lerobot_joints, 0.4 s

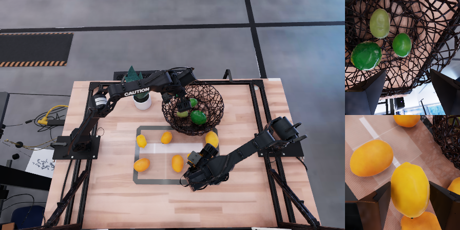R joints 27 115 81 -51 34 61, -85 -77 84, 47 30 -83, 76 -62 20, 47. L joints 21 128 120 -54 -7 -170, 208 -42 159, 27 -38 -88, 95 24 19, 64. Camera -292 23 1014, 42 0 -91, -1 -100 -1
{"right_j1.pos": 26.8, "right_j2.pos": 114.8, "right_j3.pos": 80.7, "right_j4.pos": -51.3, "right_j5.pos": 33.7, "right_j6.pos": 60.8, "right_grip.pos": 58, "left_j1.pos": 20.6, "left_j2.pos": 128.5, "left_j3.pos": 119.8, "left_j4.pos": -54.3, "left_j5.pos": -6.5, "left_j6.pos": -169.5, "left_grip.pos": 80}

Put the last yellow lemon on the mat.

{"right_j1.pos": 16.3, "right_j2.pos": 116.5, "right_j3.pos": 75.2, "right_j4.pos": -50.0, "right_j5.pos": 35.5, "right_j6.pos": 71.8, "right_grip.pos": 3, "left_j1.pos": 20.6, "left_j2.pos": 128.5, "left_j3.pos": 119.8, "left_j4.pos": -54.3, "left_j5.pos": -6.5, "left_j6.pos": -169.5, "left_grip.pos": 81}
